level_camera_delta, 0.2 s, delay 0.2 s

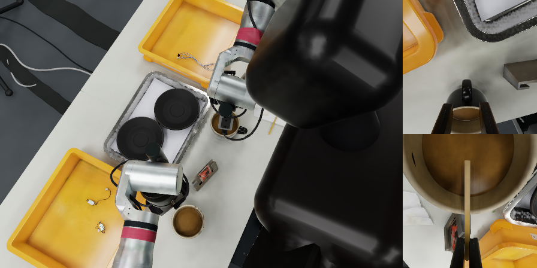R 91 864 412, 7 93 36, -99 0 17, 4. L -85 863 84, 9 99 -10, 79 -1 61, 31. Camera 959, 0 95 31, 100 0 0

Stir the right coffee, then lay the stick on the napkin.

R527474473520561489496 L500500500500500500501
